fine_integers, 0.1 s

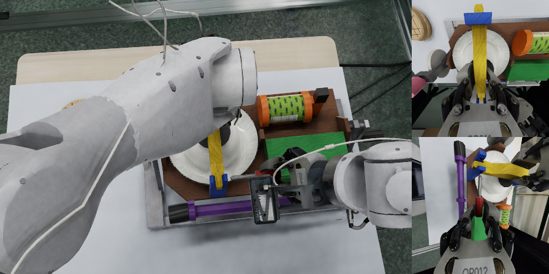R 368 -66 225, 33 54 -77, 90 6 43, 18. L 479 27 218, 19 0 -98, 4 -100 1, 24. Camera 129 62 1014, 37 -3 -93, -7 -100 0
36849,-6634,22493,-18290,-22156,-10177,1756,47857,2728,21819,31227,597,2943,2390

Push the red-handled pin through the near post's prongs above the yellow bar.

36733,-6152,22399,-18195,-22262,-10166,0,47721,2824,21659,31281,607,2870,0
